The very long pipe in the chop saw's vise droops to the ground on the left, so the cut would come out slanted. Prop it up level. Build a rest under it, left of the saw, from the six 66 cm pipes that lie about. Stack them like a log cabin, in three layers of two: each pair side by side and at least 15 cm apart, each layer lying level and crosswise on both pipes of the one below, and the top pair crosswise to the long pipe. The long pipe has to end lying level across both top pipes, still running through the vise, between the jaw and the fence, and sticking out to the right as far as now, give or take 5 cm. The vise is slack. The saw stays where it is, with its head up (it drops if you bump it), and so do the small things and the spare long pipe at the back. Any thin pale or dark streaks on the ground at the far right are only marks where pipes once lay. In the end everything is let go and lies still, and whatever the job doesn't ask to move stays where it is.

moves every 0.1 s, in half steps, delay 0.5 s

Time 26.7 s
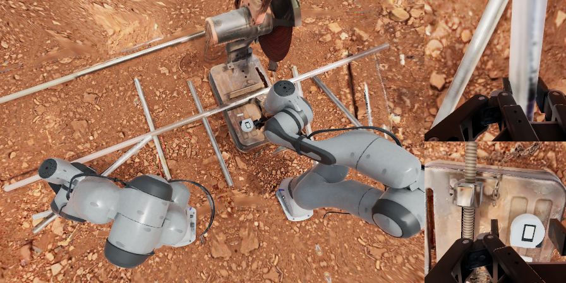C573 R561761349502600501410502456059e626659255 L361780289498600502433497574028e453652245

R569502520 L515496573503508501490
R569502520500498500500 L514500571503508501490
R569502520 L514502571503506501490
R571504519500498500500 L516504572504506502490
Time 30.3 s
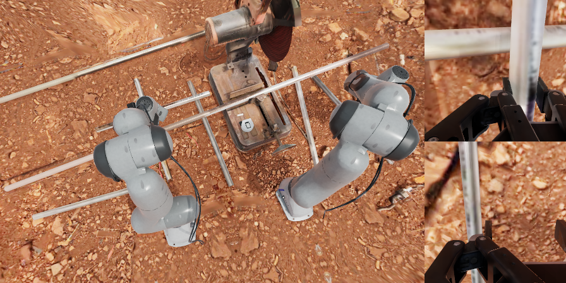C573 R681786378500600501416500446068e607658309 L416805387486593535467462587028e441665292

R526514508
R518508508 L499502503
R515504503
R514506504499498498500
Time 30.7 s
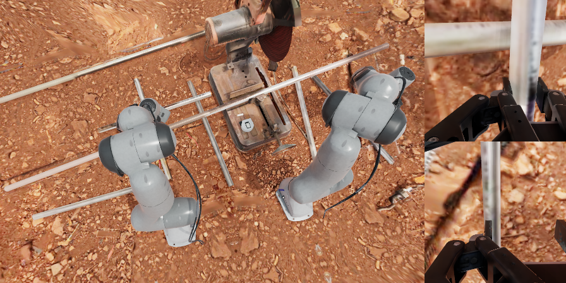C573 R688789380500600501416500445068e606663319 L416808387486592536467462586028e443667295

R512508505
R516510504
R521510504
R516506504
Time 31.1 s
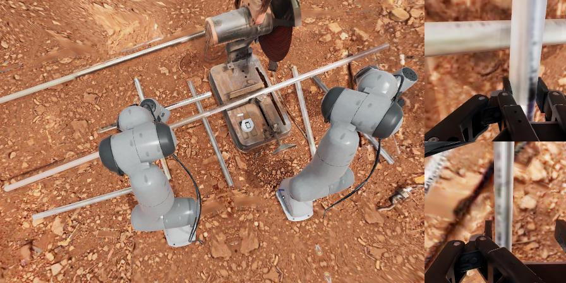C573 R692792381500600500416500445068e607665324 L416808387486592536467462586028e443667295

R508504502
hold
L500500500500500500522
L500500500500500500522
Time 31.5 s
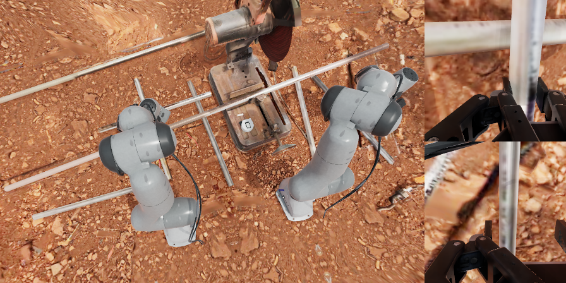C573 R694793382500600500417500445068e608667325 L416808387486592536467461586028e443667295

L500500500500500500522
L500504496499500498515
L501504495497500499506
L501502497
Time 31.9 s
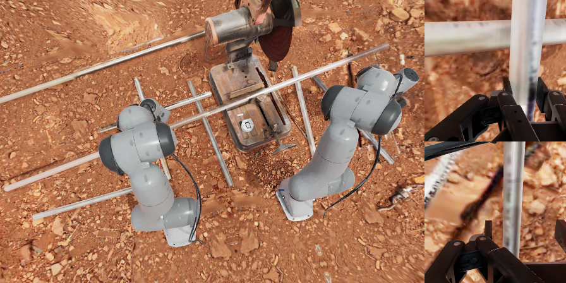C573 R694793382500600500417500445068e608667326 L416808387486592536467461586028e443667295

hold
hold
L500502496
hold
